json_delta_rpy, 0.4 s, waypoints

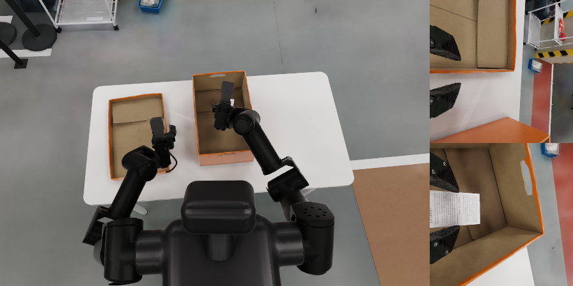R 597 -72 104, 60 -13 -79, -22 -97 -1, 56. L 526 211 69, 76 8 -64, 10 -99 0, 39. Camera -6 9 1218, 36 -2 -93, -5 -100 0

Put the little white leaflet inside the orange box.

{"right": {"position": {"x": 0.3, "y": 3.7, "z": -50.7}, "rotation": {"roll": -1.0, "pitch": 0.0, "yaw": 0.2}, "grip": 0.47}, "left": {"position": {"x": -0.1, "y": -0.2, "z": -0.1}, "grip": 0.42}}
